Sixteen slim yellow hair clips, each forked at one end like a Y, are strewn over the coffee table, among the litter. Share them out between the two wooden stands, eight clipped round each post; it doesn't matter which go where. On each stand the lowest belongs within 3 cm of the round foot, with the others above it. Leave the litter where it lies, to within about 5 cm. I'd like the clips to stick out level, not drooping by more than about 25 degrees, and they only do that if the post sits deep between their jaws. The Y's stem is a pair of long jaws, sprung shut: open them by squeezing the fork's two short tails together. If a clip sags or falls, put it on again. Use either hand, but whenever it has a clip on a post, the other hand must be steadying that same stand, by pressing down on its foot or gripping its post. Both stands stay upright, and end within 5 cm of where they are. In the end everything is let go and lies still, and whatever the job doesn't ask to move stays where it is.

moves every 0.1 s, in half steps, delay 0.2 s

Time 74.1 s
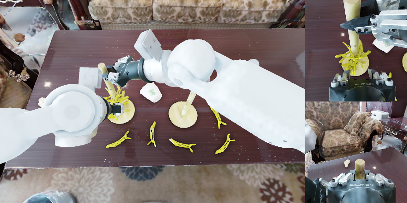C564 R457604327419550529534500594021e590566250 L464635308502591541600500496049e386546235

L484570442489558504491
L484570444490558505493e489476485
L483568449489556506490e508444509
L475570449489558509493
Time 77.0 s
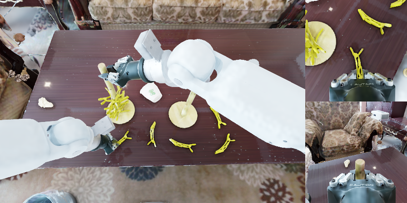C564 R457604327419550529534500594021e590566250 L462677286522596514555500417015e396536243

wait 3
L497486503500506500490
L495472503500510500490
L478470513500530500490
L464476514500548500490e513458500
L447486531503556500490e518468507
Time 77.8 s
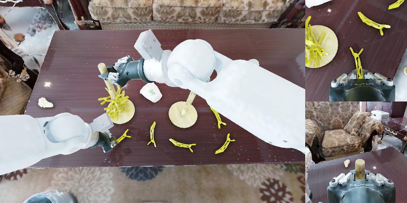C564 R457604327419550529534500594021e590566250 L462673287524596512548499413015e397533242

L446492532502562501490
L440500536502564501490
L445500540502564501490
L440504538502562501490
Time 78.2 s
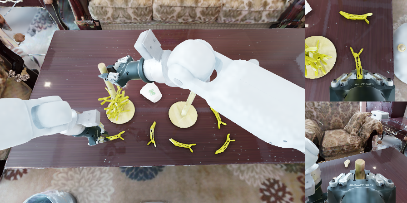C564 R457604327419550529534500594021e590566250 L453670291528596501506499400015e400528244

L445506537502564501490e517534517
L449510535503560503490e517540517
L458512533503554503490
L469514526503544503490
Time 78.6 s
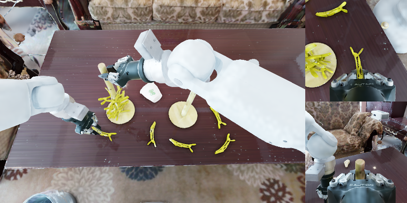C564 R457604327419550529534500594021e590566250 L442672298525596487453500412015e406533249

L473518522502534501490
L480524511500520503490
L486528507500510503490e497536500
L496516502500506500519e488526495
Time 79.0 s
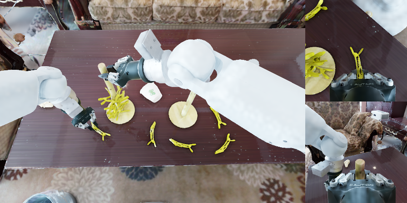C564 R457604327419550529534500594021e590566250 L437674301520596482433500426015e410539251

L500506503501502498519
L499502502502500501515
L500502497500500500505
hold
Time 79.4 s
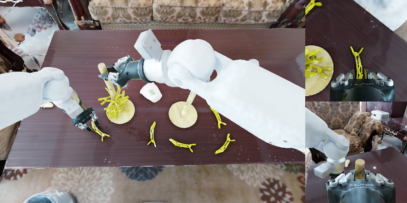C564 R457604327419550529534500594021e590566250 L436677302519596482430500429030e410543251

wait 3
L500490500500494500500
L500480500498488499500
L503472500498472499500
L506472500498460499500
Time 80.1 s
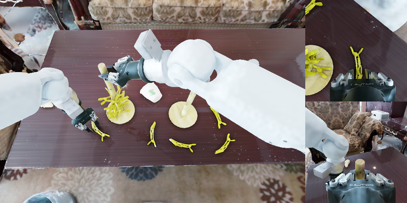C564 R457604327419550529534500594021e590566250 L436676302520596482432500427032e408542251

L509476492497448495506e446486467
L512480489498438493506e436490458
L515482486498434493510
L520482486498436493507
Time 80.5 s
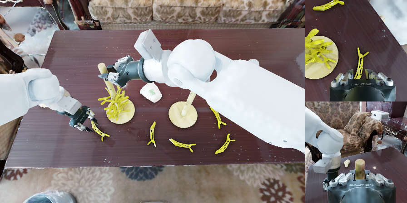C564 R457604327419550529534500594021e590566250 L437671302526596489460500408036e401538246

L522486484499436492510
L520490483499434492507
L521490481499434492505e440518441
L523488483501436493500e442526439
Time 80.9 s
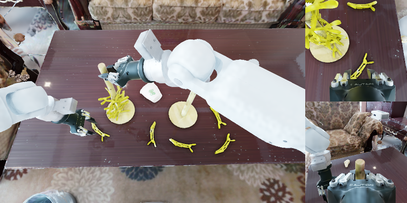C564 R457604327419550529534500594021e590566250 L439669300533594504510501400047e389537236

L523490483501436493500
L526492482501436493500
L524492481504436493500
L523494480505436494500
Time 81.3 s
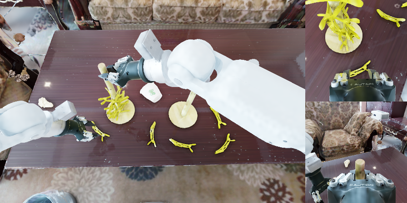C564 R457604327419550529534500594021e590566250 L442667298529593524562501422050e378542224

L523494480504436495500
L527494481504436495500
L524494484504436495500
L523496483505436497500
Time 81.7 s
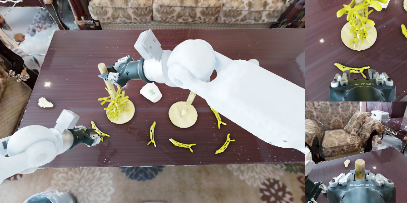C564 R457604327419550529534500594021e590566250 L443667295517591538590501456050e374548219

L523496486507436498500
L526498482505436497500
L523500486504436498500
L522502487504436501500
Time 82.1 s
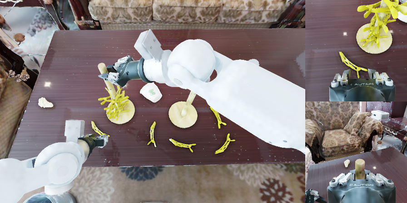C564 R457604327419550529534500594021e590566250 L446666292494589546599500511050e379556225

L518506492504442501500e556554545
L512510495504446501500e554548539
L503512503503460500500
L503514508503478500500
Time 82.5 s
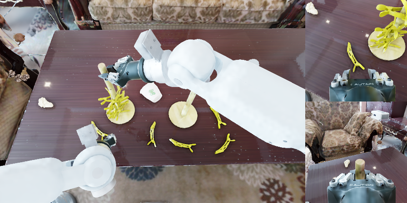C564 R457604327419550529534500594021e590566250 L449667289476587543587500549050e388564233

L493510505502488501500
L500504503
L499498504
hold
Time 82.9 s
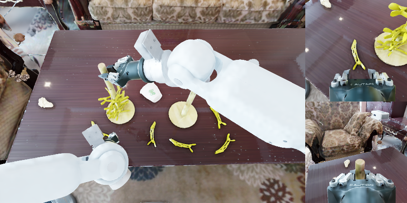C564 R457604327419550529534500594021e590566250 L450669289469587540579500562050e393568237

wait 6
L497514503
L498528506500502500500
L492534506
L489532509
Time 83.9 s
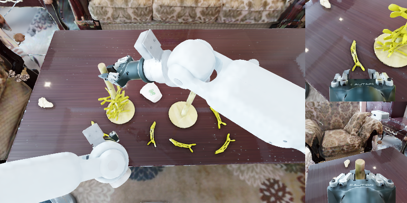C564 R457604327419550529534500594021e590566250 L450671291469586540579499562050e394569237

L489524509
L492518506e505496507
L496510502499500502463e506490508
L497502500499500502463
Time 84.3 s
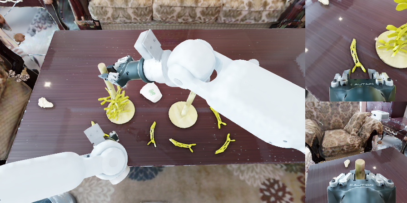C564 R457604327419550529534500594021e590566250 L448676292470587540579499561050e394571237

L498486499500502500474
L498472496500502500490
L499438489503510503490
L499410480505518504490
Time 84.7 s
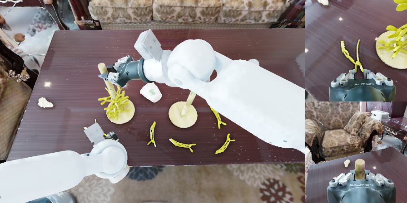C564 R457604327419550529534500594021e590566250 L447674293469586540579500561024e393567237

L502390470506530502490
L507382461506540502490
L517384465504548501490
L528390474503552500490
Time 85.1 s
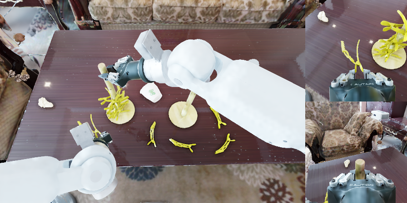C564 R457604327419550529534500594021e590566250 L446655290474584548588500548024e386558233

L538406499500556500490e455438442
L548422518496558499490
L547452543493550499490
L544478562490542499490
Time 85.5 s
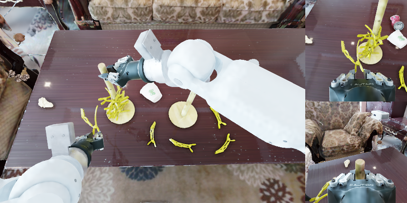C564 R457604327419550529534500594021e590566250 L453634288494583555599500510024e376545222

L527494558493524502490
L509498548499508502490
L504504520e506508508
L498502506e498510499
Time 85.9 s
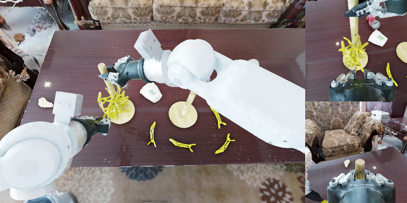C564 R457604327419550529534500594021e590566250 L461629298508586550599500485024e377540223

hold
hold
hold
hold
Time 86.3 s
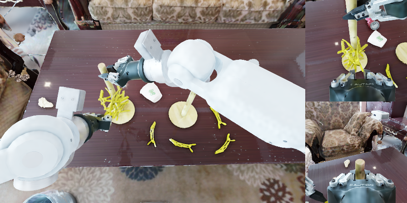C564 R457604327419550529534500594021e590566250 L461629300508586550599500484024e377541224

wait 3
L504500520
L507500541
L507500551
L506500548
L504500538
L502500528
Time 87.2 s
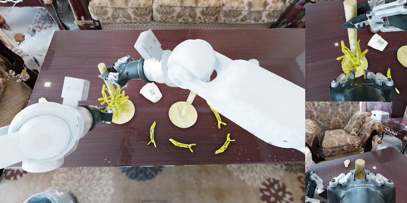C564 R457604327419550529534500594021e590566250 L463630307508586550599500483024e380541227

L501500514500500500527
L499500507500500500527
L500500503500500500521
L499500502500500500506
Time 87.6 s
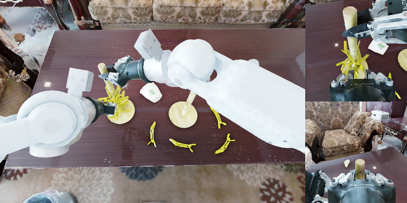C564 R457604327419550529534500594021e590566250 L463630311508586550599500483036e382541230

hold
hold
hold
R500500500500500500530
R500500500500500500530
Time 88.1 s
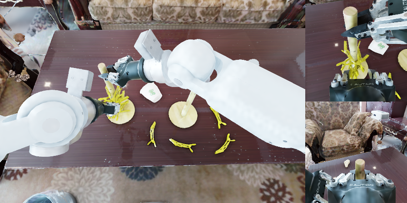C564 R457604327419550529534500594021e590566249 L463630311508586550599500483049e382541230

R513498498502500501523
R524494497502500501507e525482492
R553514490e545484478
R575528483 Le505486504
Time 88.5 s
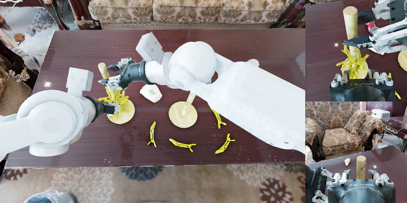C564 R459606326419551529534501594049e592566248 L463630311508586550599500483049e382540230

R596548472500500497500 Le505484504
R601558463498500493500
R599560456497500492500 L504490495
R597560454498500493500 L508474494501502498500
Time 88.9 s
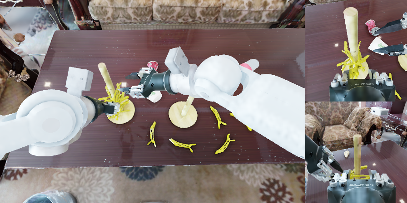C564 R476614322420552529534500594050e604565241 L463629311508586550599500483049e382539230

R594562449497500492500 L537452497504516498500
R597564446496502489500 L561440500507526498500
R592562445496502489500 L588434508511534496500
R591562444496500489500e543504434 L604436508512540495500
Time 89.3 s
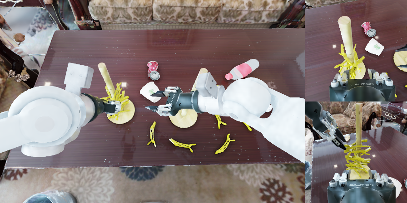C564 R498628312424559528535501594050e617564228 L468623311512586550597500477049e383537230

R589562442496502489500e540504435 L608440506512540495500
R589562442495504490500 L606442509512540495500
R588564441496504489500 L608444509511542494500e539458528
R586566440495506488500 L604444511509540492500e542452528
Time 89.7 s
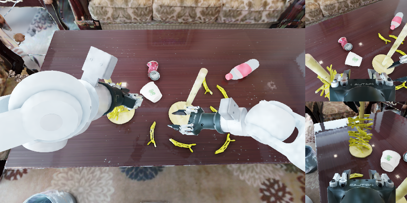C564 R518642300430566527537500593050e626563215 L489610312530580551587499450049e387533234

R583568440495506488500 L600448512510538495500
R582568441496506489500 L602452511508540494500
R574568448497508492500 L599456514507536492500
R566566454497508495500e512504458 L585466521507530492500e557466528
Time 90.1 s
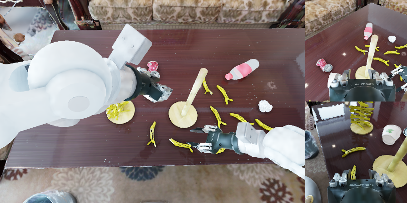C564 R536657288438574527540500591050e632560204 L513599313550575544567499426049e396527240

R538548474498506496500e504510477 L558490518504520495500e550460519
R519534493500506497500 L530504520503508500500
R502510504 L509508511
R497502503 L503502503e508486499
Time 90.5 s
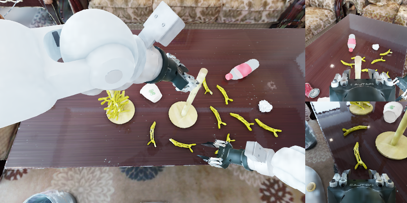C564 R548669279443577528545501589050e634560197 L529594316561570536551499414049e405523246

R498496509 Le504484498
R498494509
R496494507
R498496506
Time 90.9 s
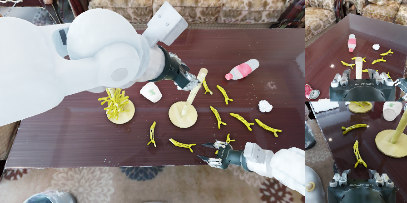C564 R548670279443577528546501589050e634561197 L530594317561570536551499414049e407521246

R498496506
R499498504
hold
hold
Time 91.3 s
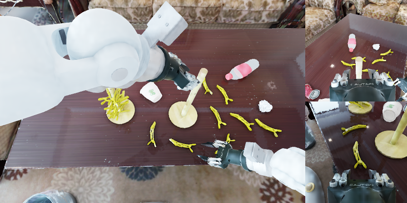C564 R548670279443577529546500589050e634561197 L530594317561571536551499414049e407521246

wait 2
R496502502
R492506506
R489508506
R493508505
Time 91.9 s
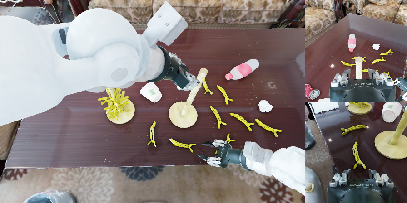C564 R547670280443577529546500589050e633561198 L530594317561571536551499414049e407521246

R495508503
R495512503
R493514502
R493514502
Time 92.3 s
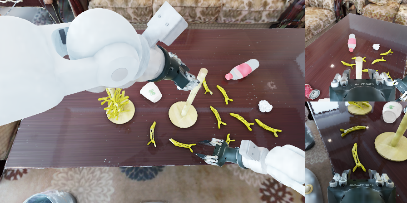C564 R545671281443577529545500589050e633563199 L530594317561571536551499414049e407521246

R494514500
R494516500
R494518500
R493516499
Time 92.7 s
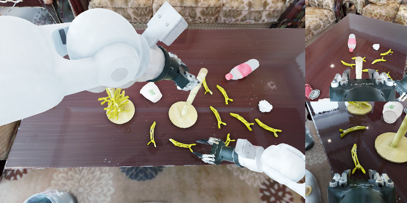C564 R544673283443576529546500589050e632565201 L530594317561571536551499414049e407521246

R496512499
R500512497
R500512497
R501512496
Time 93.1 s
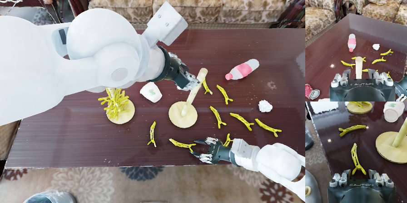C564 R542675283443577529546500589050e631566203 L530594317561571536551499414049e407521246

R501510496
R501512496
R501512496
R500500500
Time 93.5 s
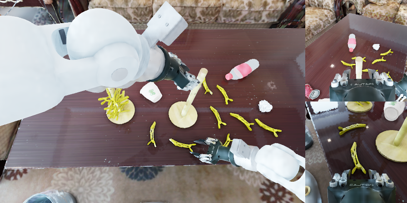C564 R542677283443577529546500589050e630567203 L530594317561571536551499414049e407521246

R500500500500500500500
hold
hold
R500504497
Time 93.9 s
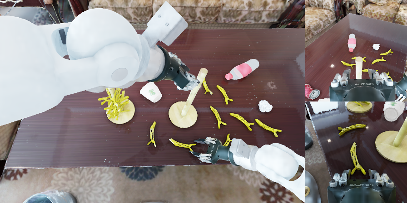C564 R542677284443576530545500589050e630567203 L530594317561571536551499414049e407521246

R500504497
R501502498
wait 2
R504498493 L510514506
R509496487498502499500 L522528511
R506496490498502499463 L528538514e540494518
R500496494500500500463 L527536518e544488517
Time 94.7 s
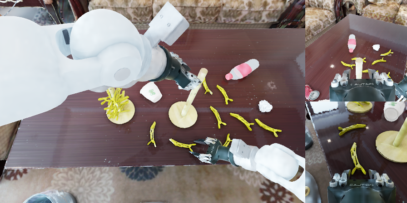C564 R542677283443576530546500589050e630567203 L531596317561570536551499414049e409521247

R500486500499500502474 L521530518
R506474502499502502491 L518528516
R533460523503512505491 L514522512
R555452537505520510491 L511516509e522492505
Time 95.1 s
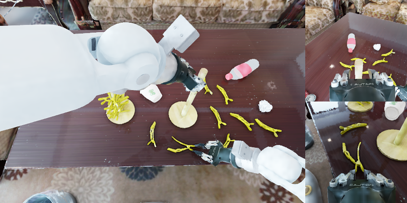C564 R543675282443577529546500589023e631565201 L537602320561570536551499414049e416521251

R581470559503528505490 L503508505502500501460e517484502
R588486576503534503490 L499502502502500501460
R552504587500526497490 L500500500500500500471
R515518587494516492490 L498502499500500500489
